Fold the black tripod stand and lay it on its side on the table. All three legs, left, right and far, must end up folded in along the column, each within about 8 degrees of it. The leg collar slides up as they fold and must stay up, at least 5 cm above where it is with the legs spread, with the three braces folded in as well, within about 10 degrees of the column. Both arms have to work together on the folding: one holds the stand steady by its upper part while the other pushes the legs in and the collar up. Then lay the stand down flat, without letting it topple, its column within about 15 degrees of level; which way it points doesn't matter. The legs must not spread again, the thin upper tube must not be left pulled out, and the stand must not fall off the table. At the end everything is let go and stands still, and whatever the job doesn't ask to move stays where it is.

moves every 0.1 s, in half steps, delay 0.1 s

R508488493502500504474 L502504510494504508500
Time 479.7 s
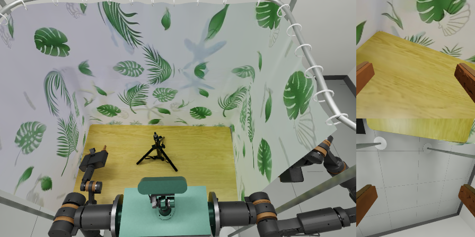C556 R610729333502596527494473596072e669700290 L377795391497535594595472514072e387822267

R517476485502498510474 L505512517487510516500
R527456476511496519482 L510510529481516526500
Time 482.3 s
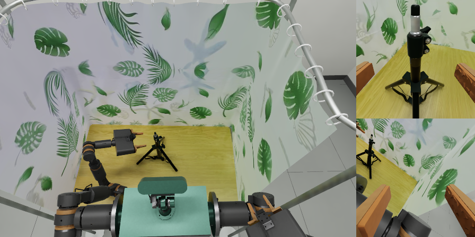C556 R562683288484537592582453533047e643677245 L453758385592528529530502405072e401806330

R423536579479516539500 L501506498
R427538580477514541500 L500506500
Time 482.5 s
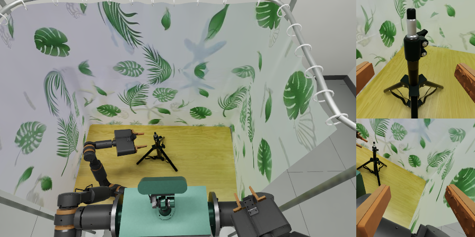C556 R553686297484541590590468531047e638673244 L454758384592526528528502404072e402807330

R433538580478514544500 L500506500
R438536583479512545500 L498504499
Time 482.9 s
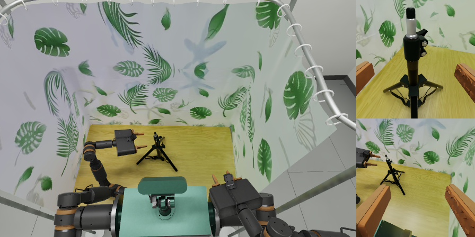C556 R535693316474548584597511524047e630665247 L454758384593526527528502404072e402807330

R443542593482510545500
R442542594484508541500
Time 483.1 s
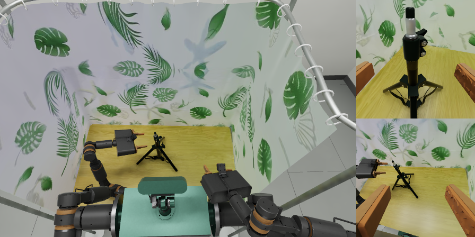C556 R528697327468548581594529520047e626661250 L454758384593526527528501404072e402807330

R440542593487508538500
R437550588488504534500
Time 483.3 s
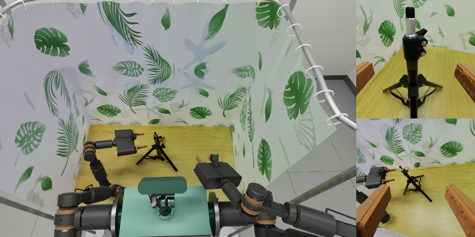C556 R521701337462546580588545516047e619657252 L454758384593526527528501404072e402807329

R436556582486502530500
R441562573484496526500
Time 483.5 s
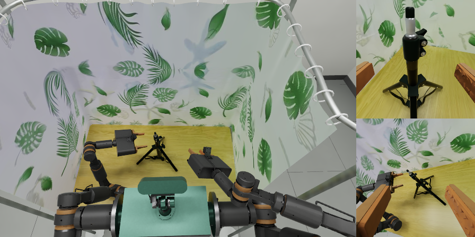C556 R515704343457545579583553515047e613653254 L454758384593526527528501404072e402807329

R444566566485490521500
R455570556485488516500
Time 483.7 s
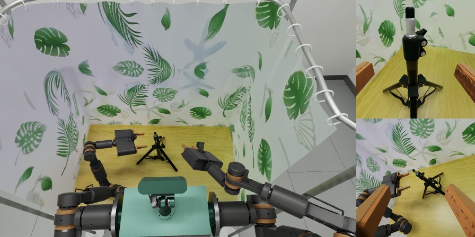C556 R508710351450544575577562515047e603649257 L454758384593526527528501404072e402807329

R464572548486486511500
R471572539488484506500
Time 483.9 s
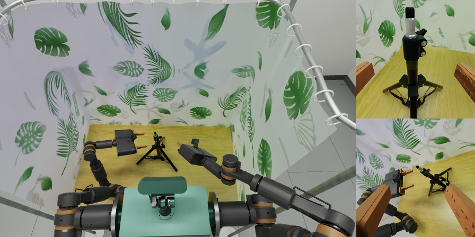C556 R503717356443544569572568516047e592647260 L454758384593526527528501404072e402807329

R479574535490484500500
R484580533493480497500
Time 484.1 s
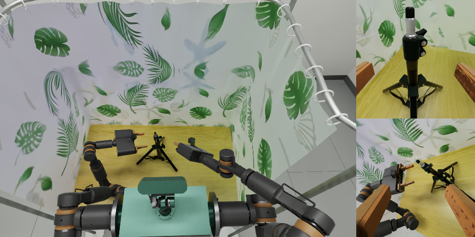C556 R500724360437546563570569518047e578646262 L454758384593526527528501404072e402807329

R489586532495476496500e372510582
R495598532501472493500e391514622
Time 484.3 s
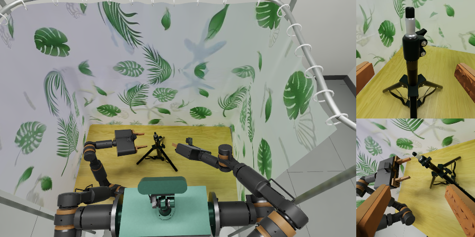C556 R497735364431548554568569526047e561648272 L454758384593526527528501404072e402807329

R498608532505470491500
R500612526508470491500
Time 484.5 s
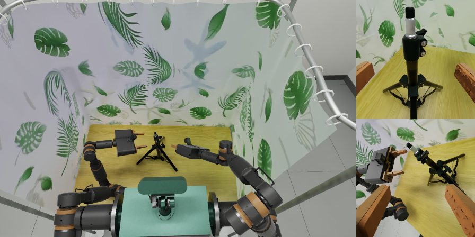C556 R496745367426549546566566536047e551650286 L454758384593526527528501404072e402807329

R502612520512470492500e457544671
R503614515518472491500e474556669
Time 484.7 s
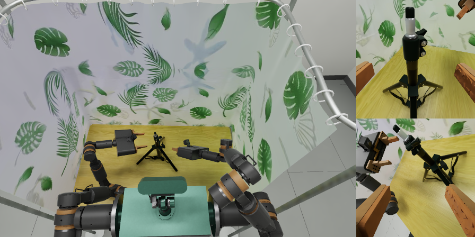C556 R496754368423549541564562545047e546653299 L454758384593526527528501404072e402807329

R501614514520474491500
R501618508522472489500
